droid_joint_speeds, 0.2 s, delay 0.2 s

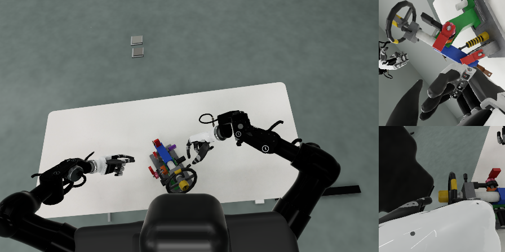R joints 98 -41 5 93 -7 41 -37, 295 -39 325, -63 59 -50, 77 39 -50, 31, tips -36 120 222, -30 167 204, -40 120 159, -60 125 150, -80 130 142. L joints -103 60 50 -97 -23 -16 17, 354 201 190, 22 -97 -14, 44 22 -87, 71, tips 35 100 227, 27 186 204, 41 123 159, 61 128 151, 82 135 145. Camera 22 -29 1224, 41 -1 -91, -6 -100 -2

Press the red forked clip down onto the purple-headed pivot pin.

[0.00, 0.00, 0.00, 0.00, 0.00, 0.00, 0.00, 0.65, 0.000, 0.000, 0.000, 0.000, 0.000, 0.000, 0.000, 0.000, 0.000, 0.000, 0.000, 0.000, 0.000, 0.000, 0.000, -0.01, 0.04, 0.01, 0.01, 0.03, -0.04, 0.01, 0.19, 0.000, 0.000, 0.000, 0.000, 0.000, 0.000, 0.000, 0.000, 0.000, 0.000, 0.000, 0.000, 0.000, 0.000, 0.000]
